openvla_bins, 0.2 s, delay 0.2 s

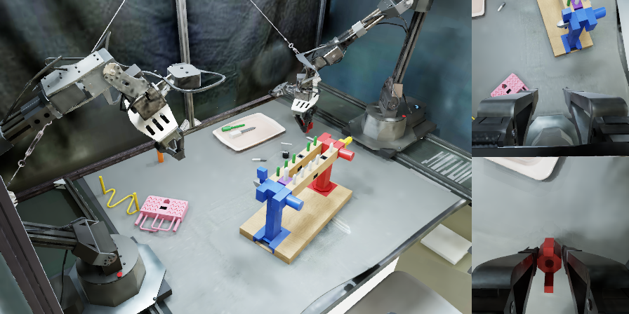R 232 -97 1323, 3 79 61, 49 -55 68, 22. L -117 -13 768, 38 56 74, 54 52 -67, 29. Camera 755, 0 -80 -60

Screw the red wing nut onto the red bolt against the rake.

123 107 98 114 140 124 2 128 128 128 128 128 128 117
